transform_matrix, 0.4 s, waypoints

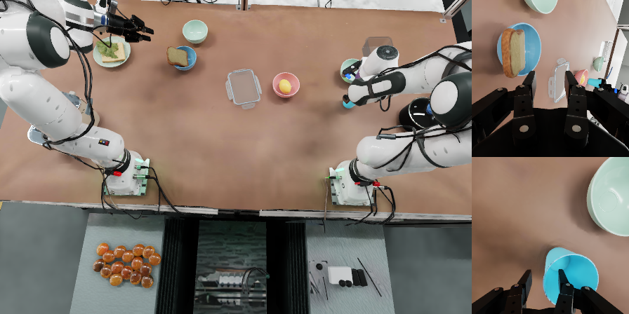R 362 -524 86, 8 -11 -99, 57 -81 13, 41. L 556 430 232, 22 -78 -59, 16 -56 81, 39. Camera -260 12 1116, 28 0 -96, 4 -100 1
right matrix: 0.821 0.566 0.076 0.362 0.572 -0.814 -0.106 -0.524 0.002 0.130 -0.991 0.086; gripper: 0.041
left matrix: 0.964 0.156 0.216 0.556 0.266 -0.564 -0.782 0.430 0.000 0.811 -0.585 0.232; gripper: 0.039

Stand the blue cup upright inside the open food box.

right matrix: 0.819 0.568 0.074 0.362 0.573 -0.812 -0.108 -0.524 -0.001 0.131 -0.991 0.086; gripper: 0.002
left matrix: 0.965 0.152 0.212 0.557 0.261 -0.569 -0.780 0.430 0.002 0.808 -0.589 0.232; gripper: 0.038
